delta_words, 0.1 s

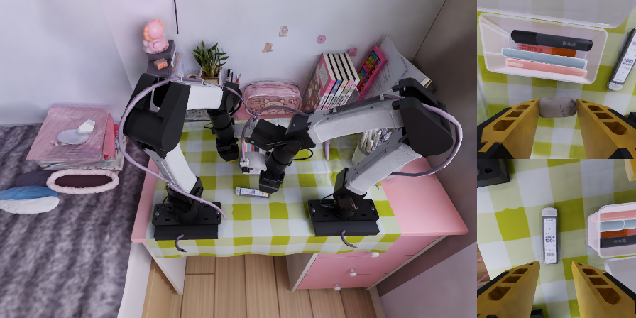R 78 683 470, -28 96 6, 12 -3 99, 43. L -22 677 586, 20 98 3, 12 1 -99, 48. Camera 743, 0 77 63, 100 0 0

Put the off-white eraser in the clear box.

R open 1 L right 20 up 9 away 19 tipaway 3 cw 3 close 44
